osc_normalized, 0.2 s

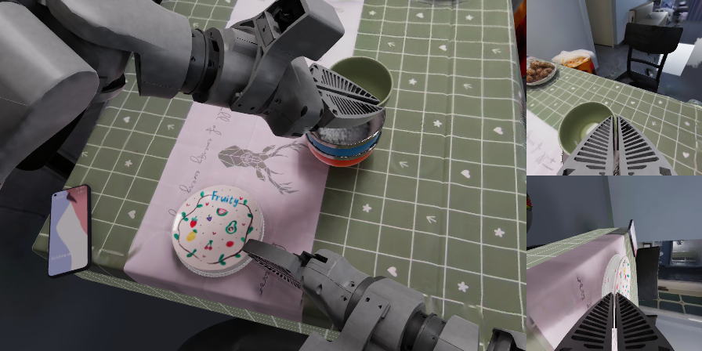R 366 52 37, 32 87 -38, 14 36 92, 3. L 548 -75 166, 40 -66 -63, -88 -48 -6, 5. Camera 229 -60 563, 43 21 -88, 25 -96 -11

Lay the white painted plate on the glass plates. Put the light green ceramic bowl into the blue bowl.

[-0.004, 0.012, -0.006, -0.102, 0.032, -0.002, 0.72, 0.014, 0.055, -0.107, 0.000, 0.003, 0.013, 1.00]
